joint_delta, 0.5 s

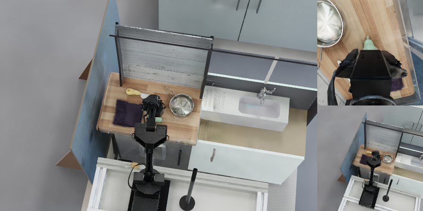R joints 5 9 33 -3 45 120, 278 26 39, 2 -1 -100, -92 39 -2, 52. Camera -431 -105 1793, 39 6 -92, 16 -99 0

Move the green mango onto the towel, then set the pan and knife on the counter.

R500535503499473498497
